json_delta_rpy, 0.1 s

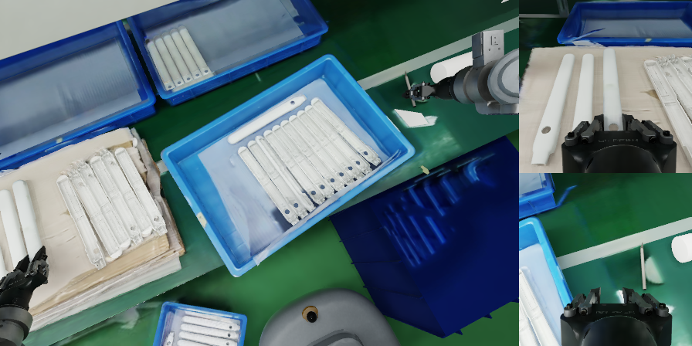R 597 -431 120, 48 -10 -87, -29 -95 -5, 34. L 607 571 88, 77 5 -64, 7 -100 0, 27. Camera 364 103 760, 29 -12 -95, -41 -91 -1

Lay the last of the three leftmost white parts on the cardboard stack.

{"right": {"position": {"x": 2.5, "y": -7.1, "z": -6.0}, "rotation": {"roll": -0.4, "pitch": -0.1, "yaw": 0.2}, "grip": 0.33}, "left": {"position": {"x": -0.5, "y": 0.4, "z": -0.3}, "rotation": {"roll": 0.1, "pitch": 0.1, "yaw": 0.0}, "grip": 0.00}}
